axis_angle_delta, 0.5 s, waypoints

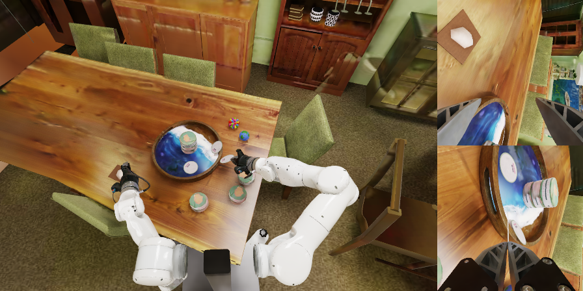R 544 -64 130, 53 58 -62, 52 35 78, 0. L 464 451 197, 85 31 -43, 40 15 90, 68. Camera -117 -8 1259, 56 1 -83, -1 -100 -2

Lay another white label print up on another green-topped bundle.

right position: -6.9 -8.5 -2.3; rotation: -0.13 -0.15 -0.98 32.1
left rotation: -0.25 0.10 0.96 0.1; gripper: 6.9
